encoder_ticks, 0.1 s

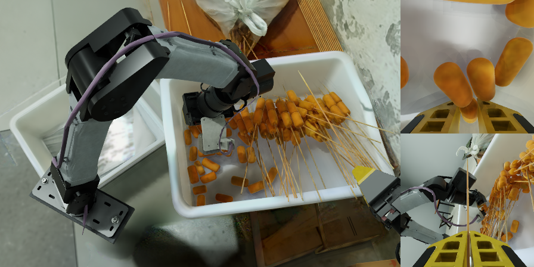R joints 6 52 17 16 -55 52, 235 -146 196, 44 88 -18, 27 -32 -91, 2. L joints -32 116 72 -58 -19 102, 288 192 17, 1 39 -92, -70 67 27, 16. Camera -78 -16 802, 38 21 -90, 47 -88 0
2121,2638,2246,2234,1417,2644,2,1680,3365,2868,1384,1827,3203,16

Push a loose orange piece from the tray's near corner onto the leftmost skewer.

2121,2638,2246,2234,1417,2644,0,1674,3346,2891,1339,1828,3197,12
